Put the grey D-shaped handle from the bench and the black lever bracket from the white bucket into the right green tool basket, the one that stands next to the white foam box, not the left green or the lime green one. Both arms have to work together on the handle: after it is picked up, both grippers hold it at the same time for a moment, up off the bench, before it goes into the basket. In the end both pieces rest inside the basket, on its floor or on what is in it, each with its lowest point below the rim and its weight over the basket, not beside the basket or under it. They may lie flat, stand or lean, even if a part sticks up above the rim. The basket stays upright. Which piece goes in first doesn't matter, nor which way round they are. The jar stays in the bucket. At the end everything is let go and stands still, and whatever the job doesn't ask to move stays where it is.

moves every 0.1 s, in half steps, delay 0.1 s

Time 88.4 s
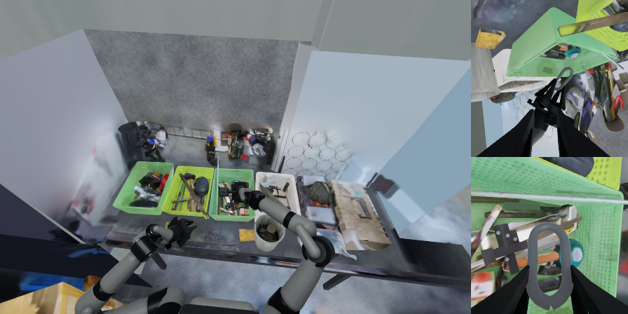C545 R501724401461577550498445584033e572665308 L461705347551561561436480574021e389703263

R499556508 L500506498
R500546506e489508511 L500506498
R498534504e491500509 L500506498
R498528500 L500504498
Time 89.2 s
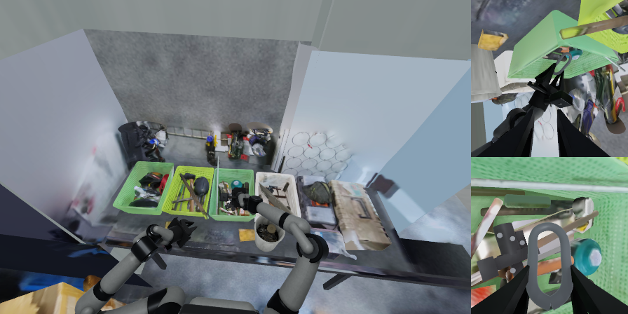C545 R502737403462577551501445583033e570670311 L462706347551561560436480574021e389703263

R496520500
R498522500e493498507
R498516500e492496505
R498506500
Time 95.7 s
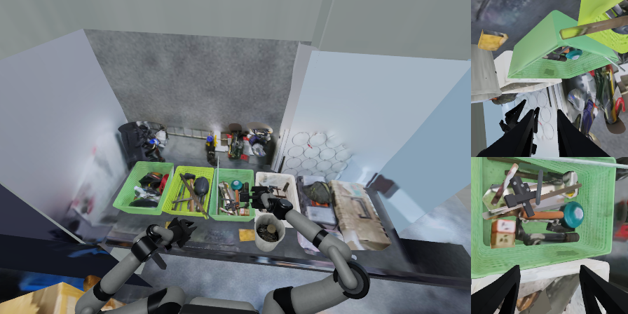C545 R526712388462576552500444583053e590662287 L461706347551562560436480574021e389703263

hold
hold
hold
hold
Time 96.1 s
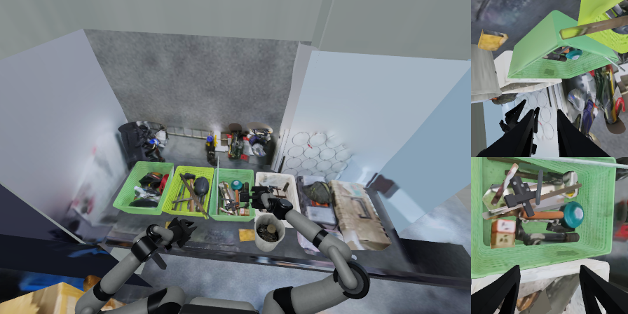C545 R526712388462576552500444583053e590662287 L461706347551562560436480574021e389703263

done
